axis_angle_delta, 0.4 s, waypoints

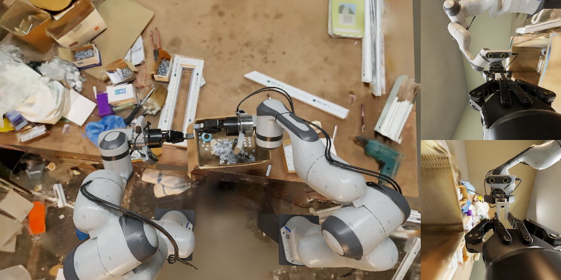R 416 202 349, -8 100 -1, 0 1 100, 34. L 380 222 348, 10 -100 -1, 1 1 -100, 0. Camera 174 135 1285, 20 1 -98, 4 -100 0

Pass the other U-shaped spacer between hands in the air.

right position: -0.4 0.5 0.1; rotation: 0.64 0.06 0.76 0.6; gripper: 0.0
left position: -0.2 0.7 0.2; rotation: -0.66 0.07 -0.75 1.0; gripper: 2.5
